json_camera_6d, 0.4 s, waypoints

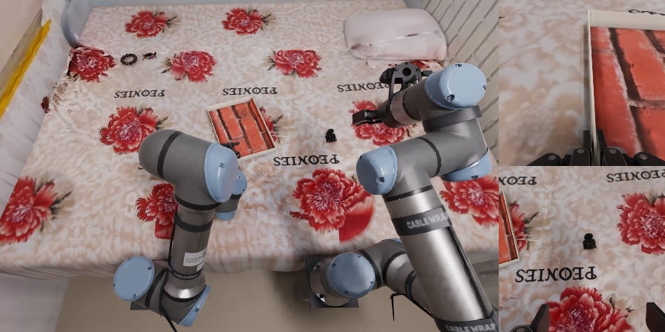R 348 -123 732, 3 3 100, 100 -1 -3, 88. L -118 -57 1149, -24 -38 89, 94 -32 12, 9. Camera 999, -1 -49 -87
{"right": {"position": [0.348, -0.123, 0.732], "rotation": [-0.006, -1.000, 0.027, 1.000, -0.007, -0.026], "gripper": 0.088}, "left": {"position": [-0.118, -0.057, 1.149], "rotation": [-0.243, -0.869, -0.431, 0.940, -0.321, 0.118], "gripper": 0.009}}

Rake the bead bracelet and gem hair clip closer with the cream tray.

{"right": {"position": [0.348, -0.123, 0.732], "rotation": [-0.006, -1.000, 0.027, 1.000, -0.007, -0.026], "gripper": 0.088}, "left": {"position": [-0.120, -0.073, 1.128], "rotation": [-0.253, -0.866, -0.432, 0.937, -0.330, 0.112], "gripper": 0.000}}
